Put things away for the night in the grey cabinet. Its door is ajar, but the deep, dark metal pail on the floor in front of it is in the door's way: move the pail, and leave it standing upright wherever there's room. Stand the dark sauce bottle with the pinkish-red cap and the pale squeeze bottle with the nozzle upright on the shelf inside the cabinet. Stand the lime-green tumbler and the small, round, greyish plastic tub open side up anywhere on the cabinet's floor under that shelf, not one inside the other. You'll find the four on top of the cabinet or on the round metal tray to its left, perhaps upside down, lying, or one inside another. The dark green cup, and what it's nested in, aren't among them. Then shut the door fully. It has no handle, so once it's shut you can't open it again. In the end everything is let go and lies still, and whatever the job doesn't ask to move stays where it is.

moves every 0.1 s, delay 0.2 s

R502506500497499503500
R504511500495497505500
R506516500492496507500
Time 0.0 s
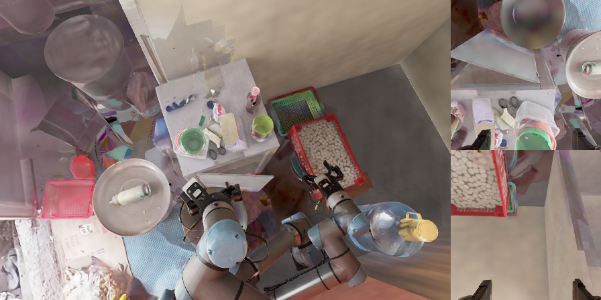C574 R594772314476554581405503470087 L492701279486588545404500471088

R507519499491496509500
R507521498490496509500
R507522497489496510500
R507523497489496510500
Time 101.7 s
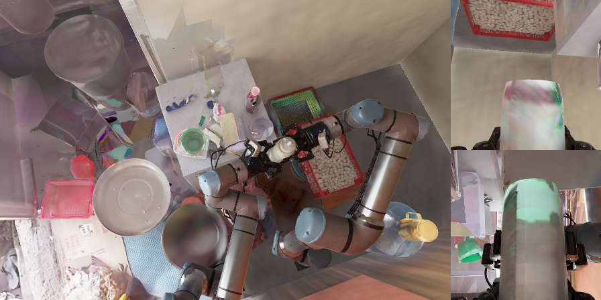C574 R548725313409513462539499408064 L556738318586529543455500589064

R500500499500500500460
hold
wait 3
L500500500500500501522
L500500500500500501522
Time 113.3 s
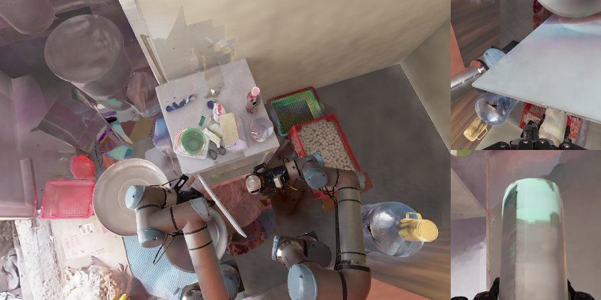C574 R528797295409530473526491404064 L491764273576565498461547579001

R489519504500502498490 L491520495497499499499
R488520505500503497490 L491521495497500499499
R488521506500503497490 L491522496497500499499
R487522506500504497490 L491523496497500499499
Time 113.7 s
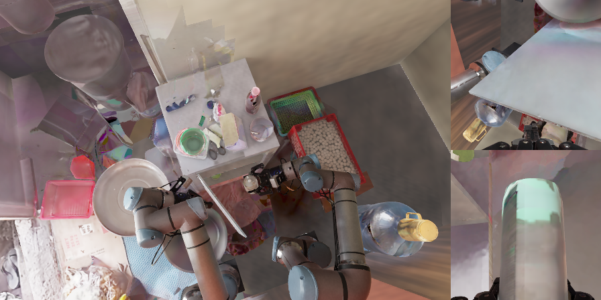C574 R526802295409532474524490403064 L489768271577564498461549578001

R487522507500504497490 L491523496497499499499
R490517505500503498490 L493519497
R490517506501504498490 L494519497
R489516507501504498490 L496520498
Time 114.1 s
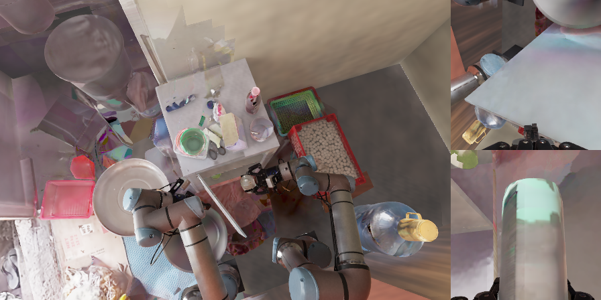C574 R523806297409534477521490403064 L487773270577563497461551577001

R488518508501505497490 L497522498498499499499
R487518509501506497490 L497524498
R489516508501505497490 L498521498
R488515509501506497490 L498522498
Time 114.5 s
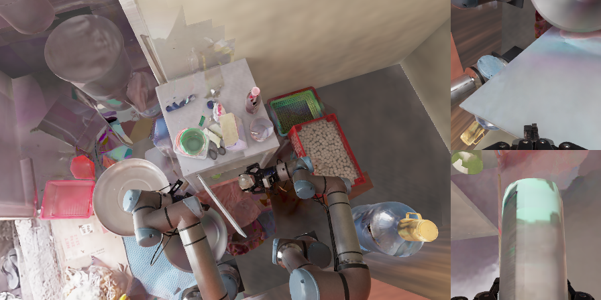C574 R520811299409536480517491402064 L486777270578563497461552576001

R487514510502507497490 L498523498498499499499
R486513511502508497490 L497524498
R485511512503510497490 L498525499
R485509512504511497490 L499526499499499498499
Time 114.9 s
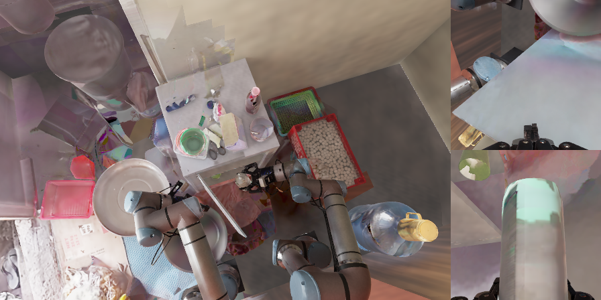C574 R518814301409539486512491401064 L485782269578562496461553575001

R487506510503510498490 L500522499
R487502510504512499490 L501522499
R487499511504513499490 L501522499
R489498509503511500490 L501519499
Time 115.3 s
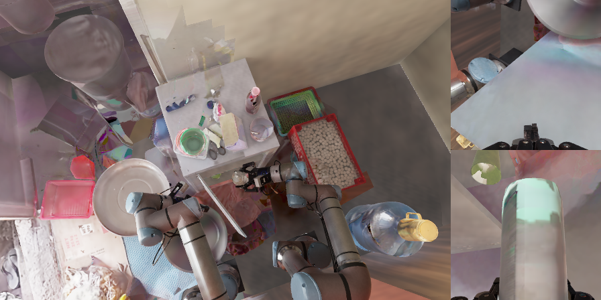C574 R515817304409542493504494400064 L485787269579562496461554574001

R489495509504512501490 L501520499499499499499
R489493509504513502490 L501521499
R489490510504514504490 L502523499
R489488511504515506490 L502524499499499498499
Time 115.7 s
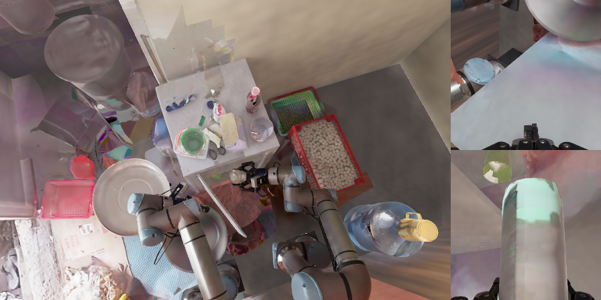C574 R512816307410542505493497400064 L485792268579561497461555574001

R490488512504515508490 L502525498
R490488513504515510490 L503526498
R492490514504514511490 L503526497500499498499
R493492514504514513490 L504526497
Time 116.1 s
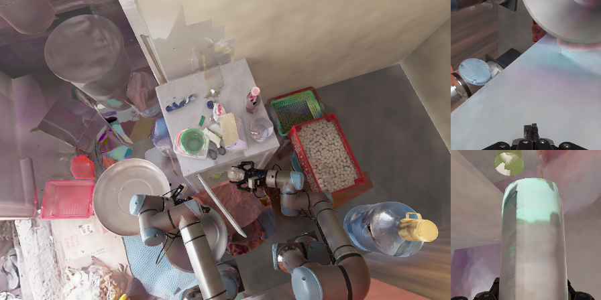C574 R509814310409538518481500402064 L485797268580560497461555574001

R495495511503510510490 L503521498
R495497512503509511490 L503521498501499498499
R495499513503508511490 L503522498
R495501513502507510490 L503520498
